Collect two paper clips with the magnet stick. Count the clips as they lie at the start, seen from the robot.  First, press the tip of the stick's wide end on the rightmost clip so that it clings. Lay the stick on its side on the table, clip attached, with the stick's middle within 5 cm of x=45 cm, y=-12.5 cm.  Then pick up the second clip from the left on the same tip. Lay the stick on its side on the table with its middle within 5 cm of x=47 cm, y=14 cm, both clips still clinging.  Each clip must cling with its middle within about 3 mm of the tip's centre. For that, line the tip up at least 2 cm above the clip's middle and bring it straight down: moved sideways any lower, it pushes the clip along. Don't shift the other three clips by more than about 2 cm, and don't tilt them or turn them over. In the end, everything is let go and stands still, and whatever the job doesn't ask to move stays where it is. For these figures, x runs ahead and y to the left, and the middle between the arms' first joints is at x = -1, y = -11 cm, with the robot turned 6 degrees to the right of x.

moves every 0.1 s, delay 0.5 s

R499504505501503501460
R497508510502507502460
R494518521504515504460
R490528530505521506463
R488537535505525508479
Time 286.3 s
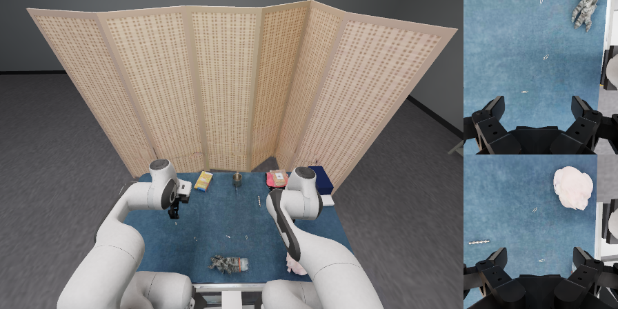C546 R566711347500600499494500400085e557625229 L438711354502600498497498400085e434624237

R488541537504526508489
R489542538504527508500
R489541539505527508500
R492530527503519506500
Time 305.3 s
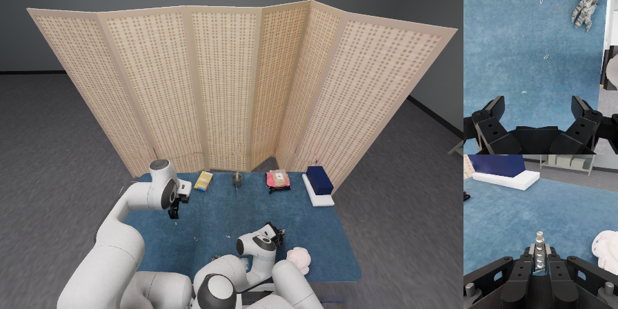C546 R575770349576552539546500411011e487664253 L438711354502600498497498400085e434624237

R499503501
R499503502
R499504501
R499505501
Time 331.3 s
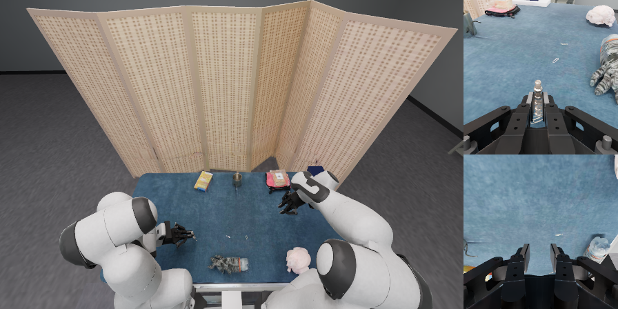C546 R569734367449586498504500400028e577618268 L446765345581551528532500405011e424621296

L502500502
L502500502
hold
hold
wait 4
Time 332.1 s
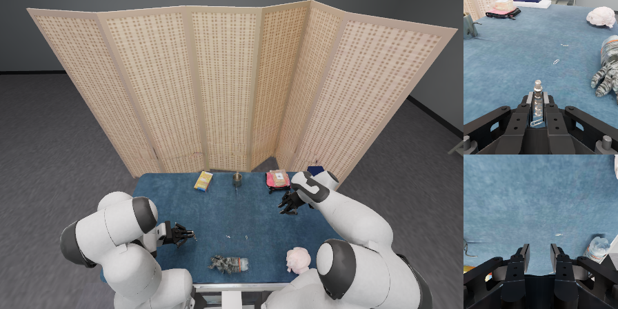C546 R569734367449586498504500400028e577618268 L446765345582550528532500405011e424621296

hold
L499505500
L499511500
L499510499
L499513499
L499513499
L499513500
L499509500
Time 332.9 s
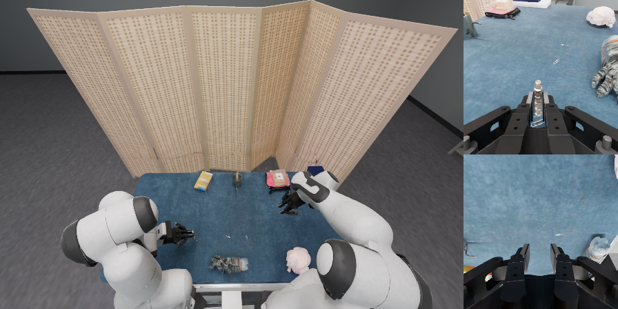C546 R569734367449586498504500400028e577618268 L447765346582550528532500405011e424621297

L500507500
L500506501
L500505501
L500504500
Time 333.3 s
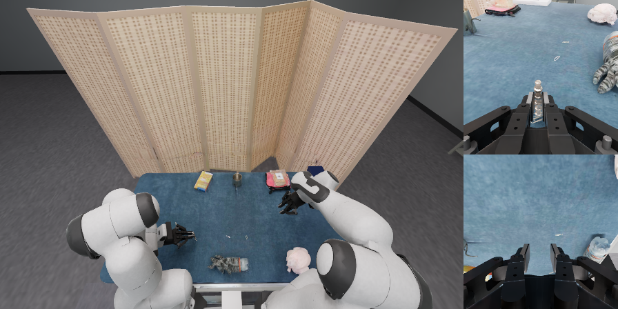C546 R569734367449586498504500400028e577618268 L446768345582551528533500405011e423623302

L500504500
L500504500
L500504500
L500504500
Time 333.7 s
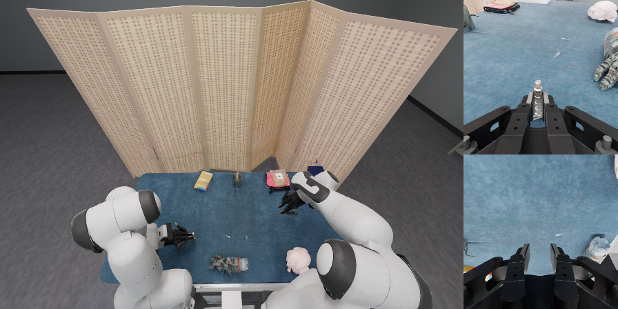C546 R569734367449586498504500400028e577618268 L446771345582551528532500405011e423625305

L499503500
L499503500
L499503499
L498503499
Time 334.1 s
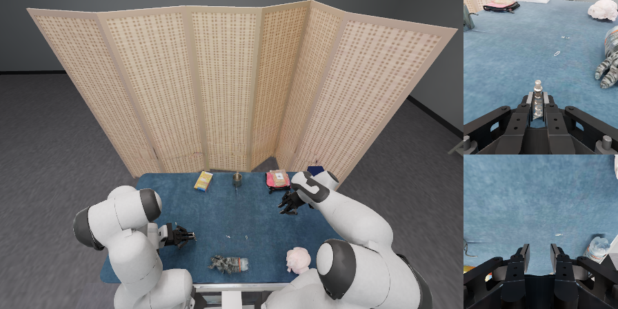C546 R569734367449586498504500400028e577618268 L446772345582551528532500405011e423626307

L498503499
L498503499
L498503499
L498503499
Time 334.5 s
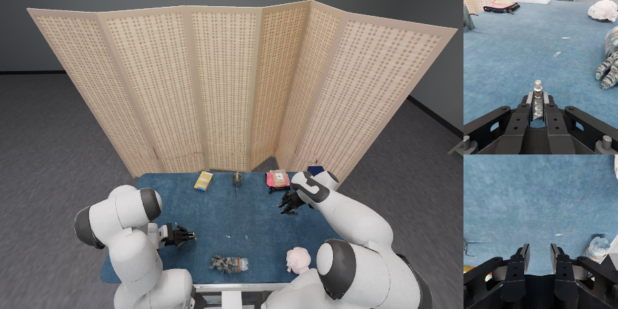C546 R569734367449586498504500400028e577618268 L447772346582550528532500405011e423626307

L498503499
L498493499
L498483500
L497472504498501507490
L496462507497502514490
L495458513496504521490
L498454517497504525490
L498460518497503526490
L496468517498503527490
L493478516497503527490
L490486516497503527490
L488490519497502527490
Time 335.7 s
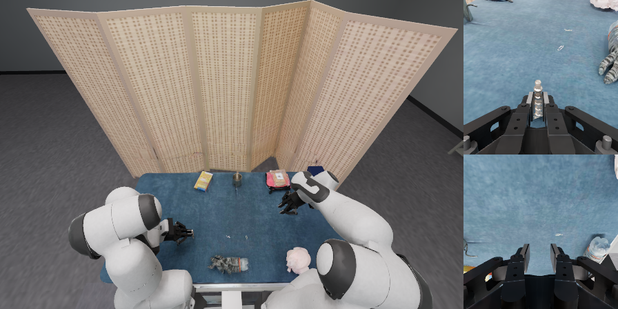C546 R569734367449586498504500400028e577618268 L444769350576561523529500404011e426622299

L487491524497502527490
L486490528498501527490
L486491531498501527490
L485493532499501527490
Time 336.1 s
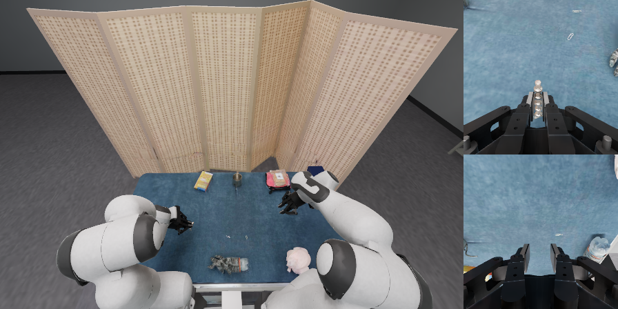C546 R569734367449586498504500400028e577618268 L443762357558580517524503403011e432617284

L483496533498501527490
L481498534499501527490
L480499536499500527490
L481500537500500526490
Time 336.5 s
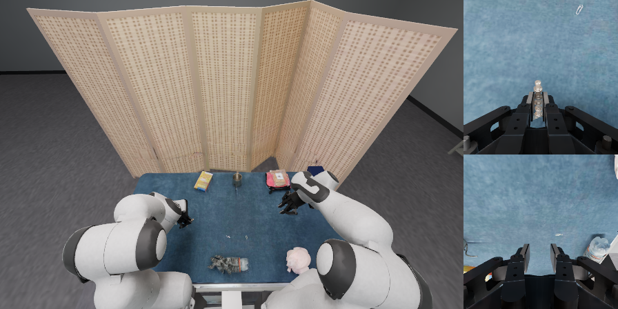C546 R569734367449586498504500400028e577618268 L441762363535593509518503402011e435617283

L483501538500501526490
L484503536499501525490
L484505536499501526490
L485510534499501526490
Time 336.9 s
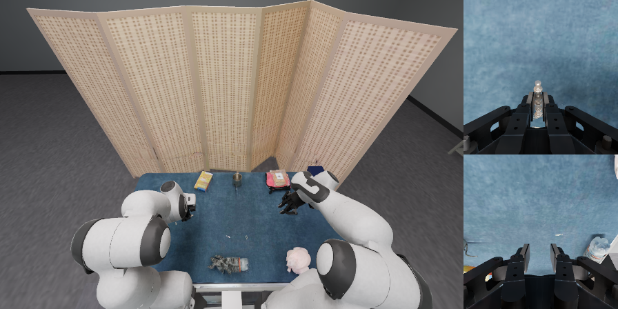C546 R569734367449586498504500400028e577618268 L438762371508600503512502401011e436618287

L488514532500501527490
L491521527501501523490
L493523523502500518490
L492522519503500514490
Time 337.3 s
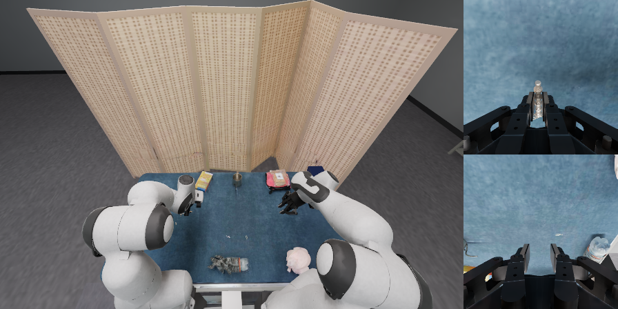C546 R569734367449586498504500400028e577618268 L434764378482598499507501400011e436621297

L489512517505499510490
L488505516506499507490
L488500516507499506490
L489493515507499505490
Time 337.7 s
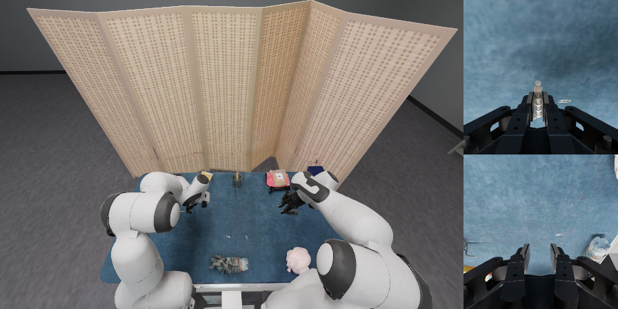C546 R569734367449586498504500400028e577618268 L433771384460591495504496400011e437626310

L490493514507499504490
L492494514507499504490
L492493514507499504490
L493494514507499503490
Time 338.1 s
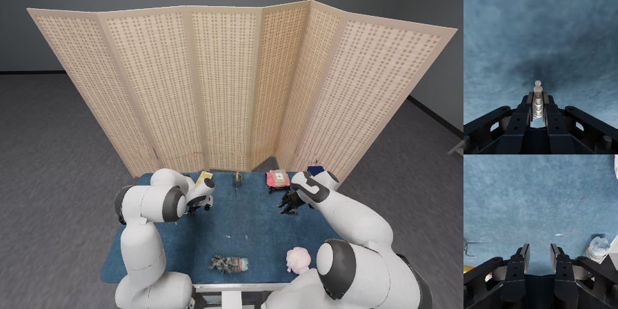C546 R569734367449586498504500400028e577618268 L433780384453588493503493400011e438632320

L493495514507499503490
L493497514507499503490
L493498514507499503490
L493500513507499503490
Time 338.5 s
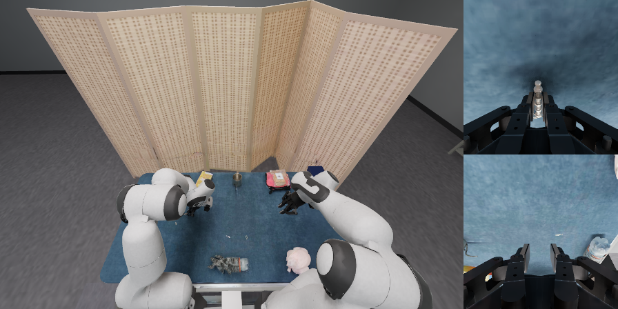C546 R569734367449586498504500400028e577618268 L432782385452588492503493400011e438634322

L493500513507499502490
L493500513507499502490
L493500513506500502490
L493500513506500502490
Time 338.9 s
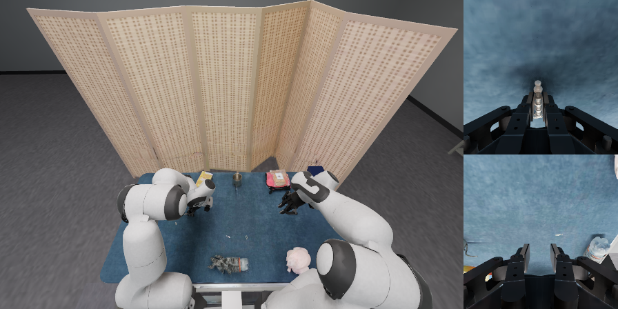C546 R569734367449586498504500400028e577618268 L432783385452587493504494400011e438634322

L493500513506500502490
L493500513506499502490
L493500513506499502490
L493500513506499502490
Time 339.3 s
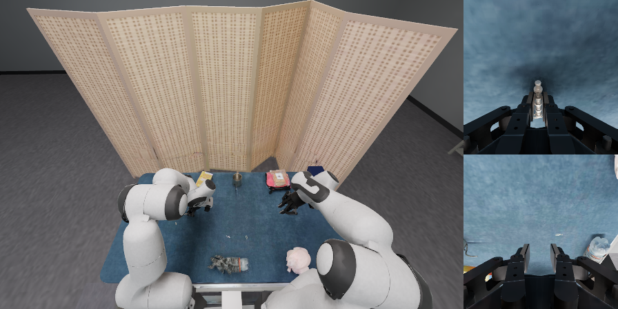C546 R569734367449586498504500400028e577618268 L432783385451587493504494400011e439634322

L493500513506499502490
L493500513506499501518
L493500513506499501518
L493500513507499501518
L493499514507499501508
L494495515507499501500
L494493515507499501500
L494480515507499501500
L494466515507499501500
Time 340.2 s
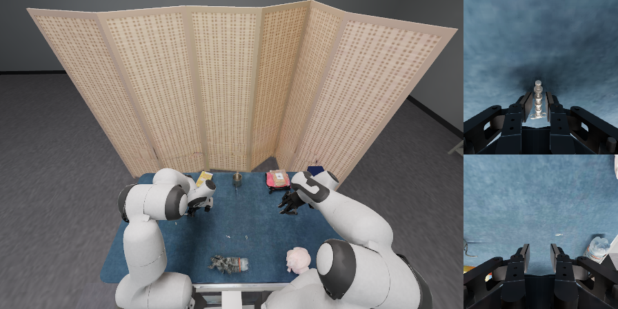C546 R569734367449586498504500400028e577618268 L432783384451587493504494400024e439634322

L493442515507499501500
L493419513507499501500
L493425509506500502500
L493439505506500502500
L493460499505499501500
L493477494504499501500
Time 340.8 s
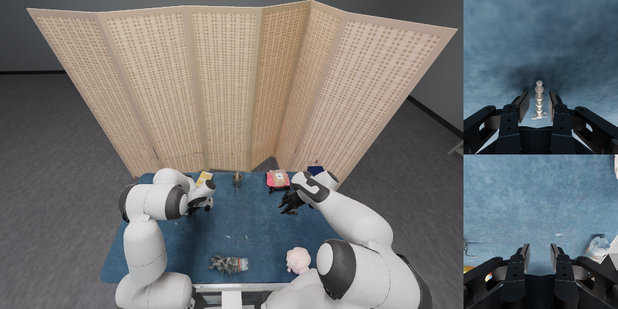C546 R569734367449586498504500400028e577618268 L432782385451587493504494400028e439634321

L492484493503499500500
L492484495504499501500
L493482497504499500500
L493481499504499500500
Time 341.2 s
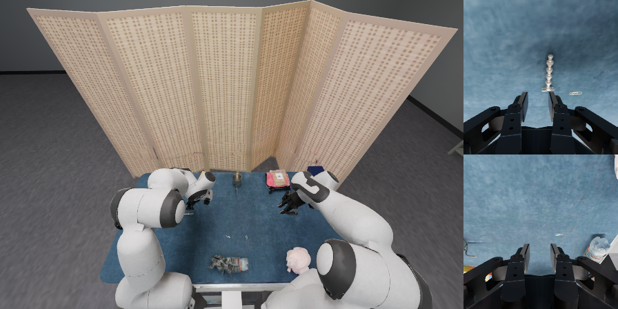C546 R569734367449586498504500400028e577618268 L432768390450587496503497400028e439628314

L493481499505499500500
L493481499505498500500
L493481499505498500500
L493481499505498500500
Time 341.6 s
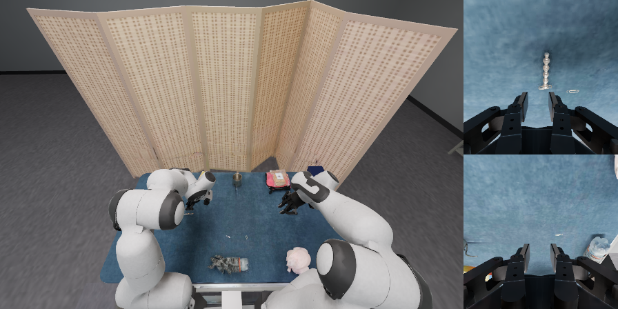C546 R569734367449586498504500400028e577618268 L432767388450587495503496400028e439628313

L493481499505498500500
L493481499505498500500
L494482499505499500500
L495483500504499500500
L498486501504499500500
L500490502503500500500
L501493503
L501495503
L501495504
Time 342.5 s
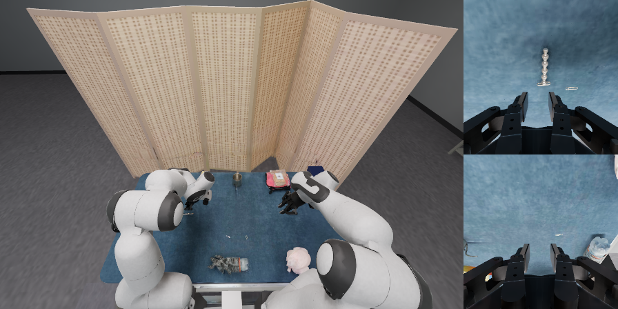C546 R569734367449586498504500400028e577618268 L431766388450587495504497400028e439627311

L501494504
L501494504
L501494504
L501494504
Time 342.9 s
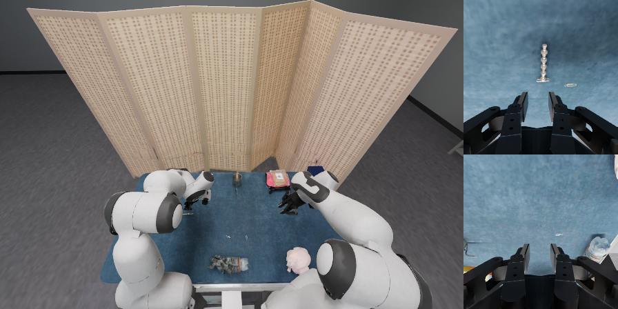C546 R569734367449586498504500400028e577618268 L430764387450586496504498400028e439626309

L501494504
L501494504
L501496503
L501497502
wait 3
L500502499
hold
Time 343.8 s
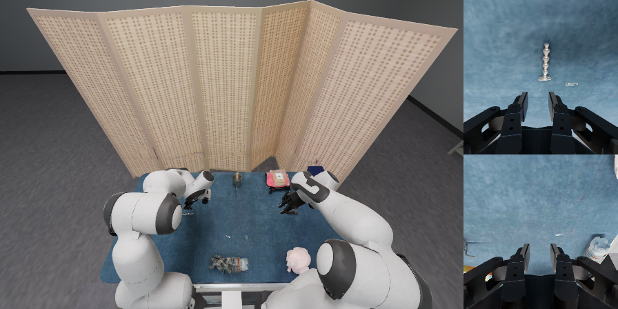C546 R569734367449586498504500400028e577618268 L430763388450587497504499400028e439625308

hold
hold
hold
hold
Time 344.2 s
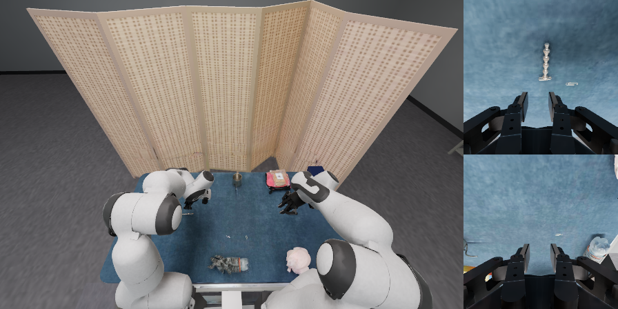C546 R569734367449586498504500400028e577618268 L430763388450587497504499400028e439625308

done
